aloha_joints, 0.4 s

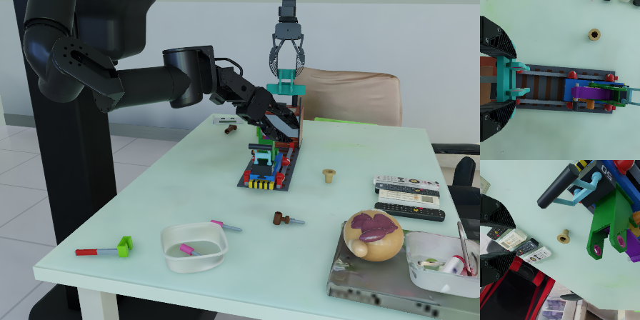R joints -23 -41 57 -114 66 11 41, 461 -19 192, 62 45 -63, 32 59 74, 30. L joints -91 76 -98 -125 21 52 -61, 387 304 279, 2 -18 -98, -99 -13 0, 56. Camera 648 -1114 556, -26 89 -37, 96 28 0
[-1.586, 1.329, -1.707, -2.179, 0.373, 0.905, -1.066, 0.53, -0.398, -0.718, 1.001, -1.995, 1.149, 0.199, 0.710, 0.29]

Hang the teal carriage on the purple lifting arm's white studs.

[-1.558, 1.268, -1.664, -2.216, 0.491, 0.940, -0.970, 0.14, -0.398, -0.718, 1.001, -1.995, 1.149, 0.199, 0.710, 0.30]
